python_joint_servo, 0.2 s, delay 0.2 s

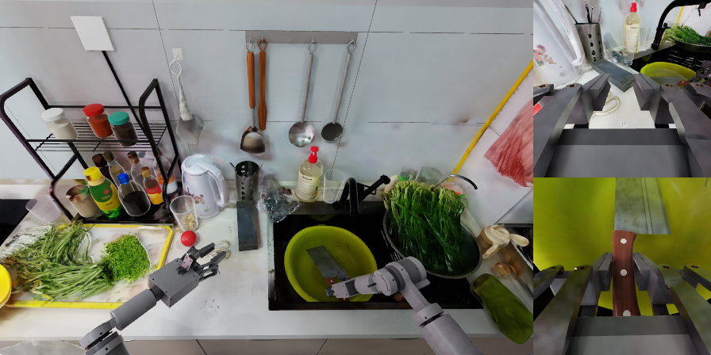R joints 98 -92 -92 -83 4 68 4, 474 -256 103, 33 9 -94, 30 -96 1, 26. L joints 103 100 -66 -90 35 8 -28, 510 148 293, 75 -56 -35, -60 -80 0, 34. Torso joints 29. Base. Camera 102 0 1016, 72 -1 -70, 0 -100 1
right.servo_j([1.713, -1.611, -1.611, -1.442, 0.071, 1.184, 0.065])
right.gripper.move(0.026)
left.servo_j([1.793, 1.753, -1.151, -1.565, 0.611, 0.145, -0.494])
left.gripper.move(0.034)
torso.move(0.029)
base.move(0.000, 0.000, 0.000)

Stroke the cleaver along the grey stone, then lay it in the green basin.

right.servo_j([1.710, -1.610, -1.614, -1.433, 0.069, 1.168, 0.066])
right.gripper.move(0.000)
left.gripper.move(0.035)
base.move(0.000, 0.000, 0.001)
